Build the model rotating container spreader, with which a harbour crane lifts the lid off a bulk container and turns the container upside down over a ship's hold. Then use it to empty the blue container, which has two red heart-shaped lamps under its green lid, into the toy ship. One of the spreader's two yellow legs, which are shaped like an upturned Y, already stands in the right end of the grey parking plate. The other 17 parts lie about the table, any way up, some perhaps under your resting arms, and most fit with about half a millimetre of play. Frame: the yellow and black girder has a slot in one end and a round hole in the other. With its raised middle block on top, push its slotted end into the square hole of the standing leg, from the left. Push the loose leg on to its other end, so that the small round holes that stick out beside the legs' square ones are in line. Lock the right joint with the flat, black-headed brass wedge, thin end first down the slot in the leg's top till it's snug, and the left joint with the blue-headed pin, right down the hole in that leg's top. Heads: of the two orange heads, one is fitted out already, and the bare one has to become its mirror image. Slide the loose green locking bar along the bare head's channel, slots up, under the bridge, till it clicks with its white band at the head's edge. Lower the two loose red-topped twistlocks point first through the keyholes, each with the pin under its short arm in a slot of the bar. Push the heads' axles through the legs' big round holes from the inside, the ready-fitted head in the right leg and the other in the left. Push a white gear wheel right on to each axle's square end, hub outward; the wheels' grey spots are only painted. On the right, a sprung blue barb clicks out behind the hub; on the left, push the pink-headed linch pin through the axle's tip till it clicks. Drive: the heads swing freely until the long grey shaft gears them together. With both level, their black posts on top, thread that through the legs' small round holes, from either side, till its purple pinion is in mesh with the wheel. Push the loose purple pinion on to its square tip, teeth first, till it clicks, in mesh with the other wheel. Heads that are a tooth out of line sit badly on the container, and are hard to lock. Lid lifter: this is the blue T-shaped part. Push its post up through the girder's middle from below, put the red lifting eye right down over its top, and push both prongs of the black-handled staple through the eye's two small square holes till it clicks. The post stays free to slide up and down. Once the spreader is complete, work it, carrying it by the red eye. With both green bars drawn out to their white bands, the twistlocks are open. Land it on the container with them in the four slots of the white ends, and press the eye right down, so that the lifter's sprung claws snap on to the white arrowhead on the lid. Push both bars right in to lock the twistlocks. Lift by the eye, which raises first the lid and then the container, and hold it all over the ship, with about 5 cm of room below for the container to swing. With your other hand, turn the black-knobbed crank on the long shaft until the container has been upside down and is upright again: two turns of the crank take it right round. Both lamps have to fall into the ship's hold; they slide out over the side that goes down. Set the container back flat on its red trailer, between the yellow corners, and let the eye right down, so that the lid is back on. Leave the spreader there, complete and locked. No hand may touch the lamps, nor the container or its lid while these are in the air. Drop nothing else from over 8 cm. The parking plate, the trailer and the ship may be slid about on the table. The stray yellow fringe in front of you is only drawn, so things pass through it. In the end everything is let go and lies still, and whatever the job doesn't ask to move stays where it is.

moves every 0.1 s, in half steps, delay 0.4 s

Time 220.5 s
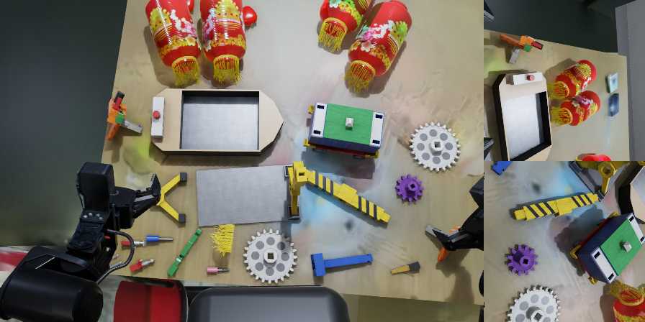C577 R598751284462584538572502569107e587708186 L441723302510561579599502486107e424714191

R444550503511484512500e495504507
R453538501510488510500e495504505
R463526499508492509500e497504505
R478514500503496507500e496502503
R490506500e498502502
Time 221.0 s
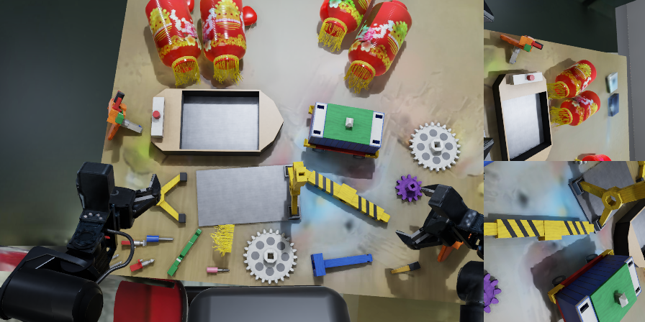C577 R582768287445575536555501584107e586709188 L441723302510561579599502486107e424714191

hold
hold
hold
hold
hold
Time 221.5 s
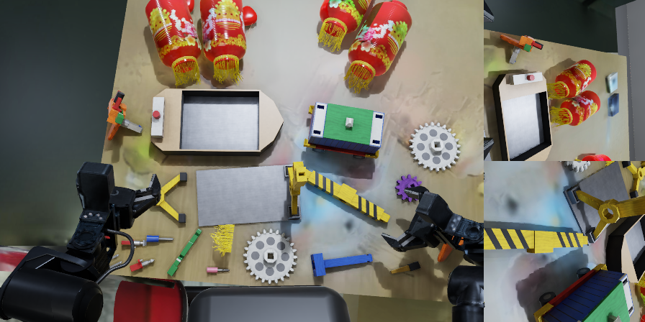C577 R576773287439571536551500586107e585710189 L441723302510561579599502486107e424714191

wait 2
R493508505500500500460
R485516509500500500460
R480520510500500500460
R479520508500500500468
R479522508500500500481e505500507
R482522510500500500490e510498508
R483522507
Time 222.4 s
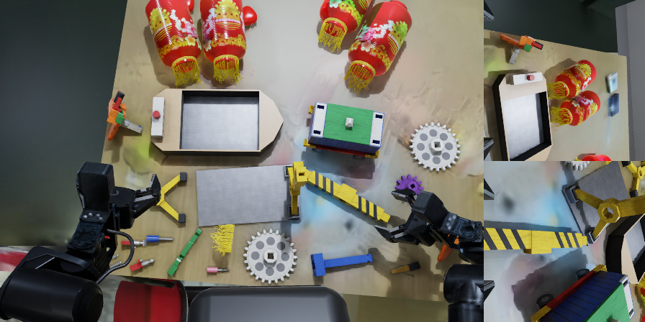C577 R574775288439570536551500586073e584710190 L441723302510561579599502486107e424714191

R483520509
R489514508
R487514509
R486518511
R485514509e508500509
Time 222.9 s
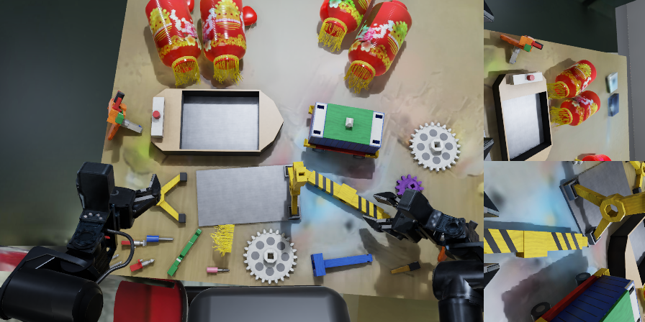C577 R569780290439570536551500586048e584711193 L441723302510561579599502486107e424714191

R493508505e511496506
R498508502
R496508503
R495506505
R496504503500500500460
